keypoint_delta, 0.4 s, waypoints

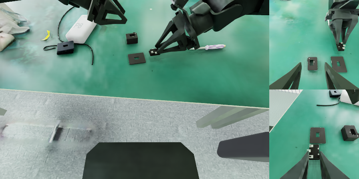R 75 249 291, -80 59 -15, -18 0 98, 21. L -39 196 369, 82 55 13, 16 -1 -99, 44. Base. Camera 292, -1 86 50, 100 1 0

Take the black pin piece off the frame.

R515502503499501509502500497 L500500500501500495499500504 B500500500
